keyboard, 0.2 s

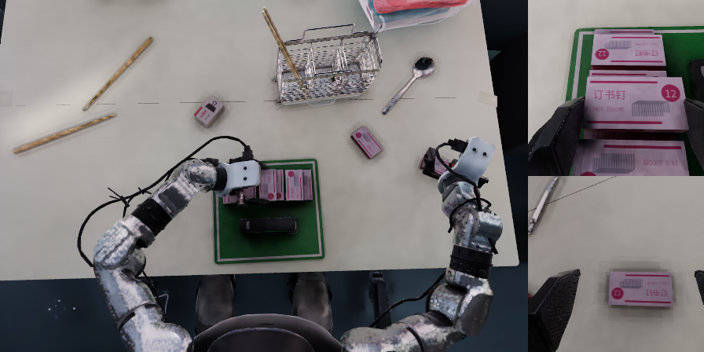R 394 783 204, 26 69 68, 92 3 -38, 82. L 10 810 153, 82 57 2, 2 0 -100, 68. Camera 863, 1 98 21, 100 -1 0

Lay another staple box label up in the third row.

R> a2 f16 s2 L> a1 f2 x12
